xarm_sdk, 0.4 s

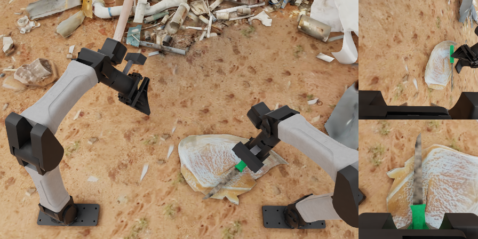R 177 -228 61, -38 40 -84, 76 65 -3, 23. L 313 123 169, -11 -68 -72, -51 -59 63, 44. Camera -29 -6 910, 39 1 -92, 1 -100 -1
right.set_servo_cartesian([176.9, -228.3, 61.3, -178.0, -33.2, 129.8])
right.set_gripper_position(265)
left.set_servo_cartesian([313.5, 122.6, 169.1, 139.1, -16.5, -27.3])
left.set_gripper_position(509)

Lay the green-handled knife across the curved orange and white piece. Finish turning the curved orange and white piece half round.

right.set_servo_cartesian([186.1, -219.0, 42.6, -181.0, -34.1, 132.2])
right.set_gripper_position(0)
left.set_servo_cartesian([335.6, 171.7, 161.6, 149.5, -21.6, -22.4])
left.set_gripper_position(506)
